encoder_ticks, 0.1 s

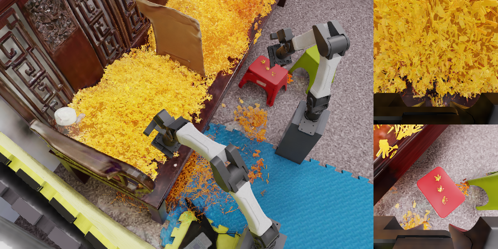R joints -44 104 46 -4 3 6, 242 -554 304, 30 -38 -87, -78 -62 0, 55. L joints -20 135 115 -51 -6 -16, 467 141 371, 33 -2 -94, -6 -100 0, 52. Camera 149 631 1592, 23 -45 -86, -89 -46 0
1543,3231,2572,2008,2087,2119,55,1815,3586,3356,1468,1984,1865,52

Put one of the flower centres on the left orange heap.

1543,3231,2572,2008,2087,2119,54,1819,3591,3332,1494,1985,1876,46
